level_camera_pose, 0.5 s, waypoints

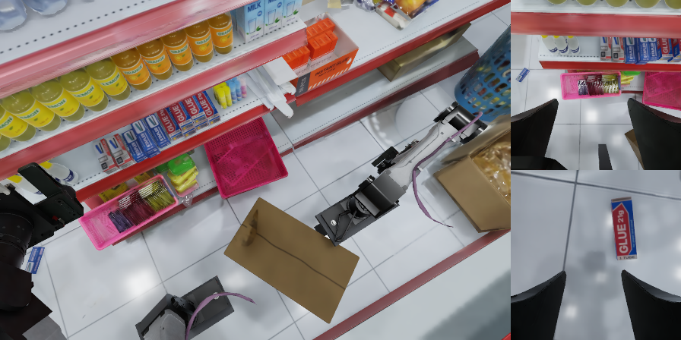R 543 1007 375, 47 75 46, 65 6 -76, 69. L -356 421 96, -43 54 73, 86 1 51, 87. Camera 1154, 0 94 34, 100 0 0
R636752344547575546565506424069 L411605274457554573586501551087

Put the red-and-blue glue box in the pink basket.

R652764339547572552574500433070
